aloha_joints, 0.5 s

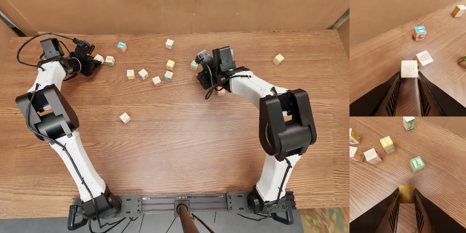R joints 14 122 80 -14 -12 -16, 498 -92 51, 50 33 -80, 56 -83 0, 29. L joints 22 148 117 -28 37 43, 591 368 38, 61 -43 -67, -56 -83 3, 29. Camera 66 33 790, 32 -1 -95, -3 -100 0
[0.376, 2.579, 2.041, -0.493, 0.653, 0.756, 0.31, 0.238, 2.130, 1.389, -0.239, -0.208, -0.275, 0.31]

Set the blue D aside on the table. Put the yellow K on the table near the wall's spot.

[0.374, 2.543, 2.072, -0.505, 0.647, 0.757, 0.19, 0.238, 2.104, 1.406, -0.240, -0.208, -0.276, 0.20]
